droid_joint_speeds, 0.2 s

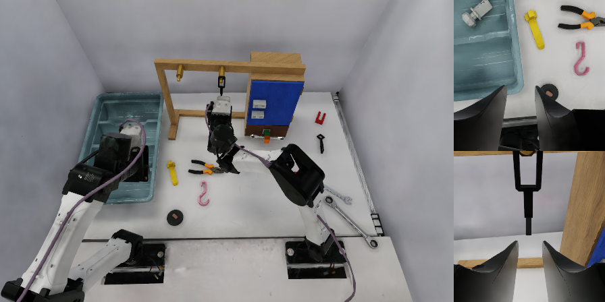R joints 49 119 76 61 52 -12, 462 9 252, 98 -9 18, -9 -100 -2, 29. L joints -20 51 63 -61 -9 -12, 209 255 238, 67 -8 -74, -8 -100 3, 35. Camera -167 10 942, 53 -2 -85, -2 -100 1

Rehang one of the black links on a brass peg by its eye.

[0.00, 0.00, 0.00, 0.00, 0.00, 0.00, 0.69, -0.02, -0.01, 0.00, 0.00, -0.03, 0.00, 0.61]
